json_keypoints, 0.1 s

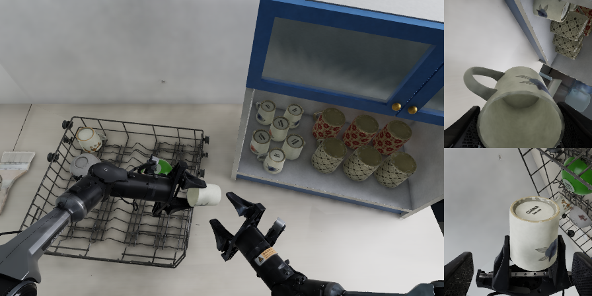R 230 -49 225, 83 53 -19, -46 44 -77, 82. L 280 19 214, 6 -84 -53, 42 -47 78, 62. Camera 11 -2 871, 52 -7 -85, -6 -100 4
{"right": {"points": [130.8, -112.4, 247.4, 253.2, -71.0, 264.4, 206.8, -26.4, 185.8]}, "left": {"points": [273.2, 120.7, 277.7, 297.2, 0.5, 245.5, 263.3, 38.5, 181.7]}}

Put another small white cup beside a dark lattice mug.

{"right": {"points": [132.4, -107.6, 246.0, 254.4, -64.0, 261.4, 205.9, -20.4, 182.6]}, "left": {"points": [275.4, 121.8, 281.4, 295.1, 5.2, 244.7, 270.8, 32.5, 195.7]}}
